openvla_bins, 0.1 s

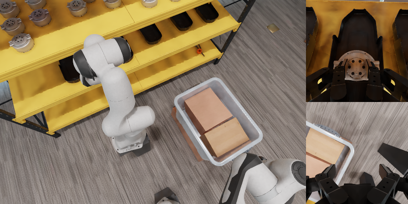R 438 325 825, 0 36 93, -56 77 -30, 85. L -391 -309 1268, -30 -25 92, 89 -43 17, 34. Camera 1167, 0 -37 -93

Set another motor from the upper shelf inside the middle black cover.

128 128 128 128 128 128 254 128 128 130 128 128 128 1
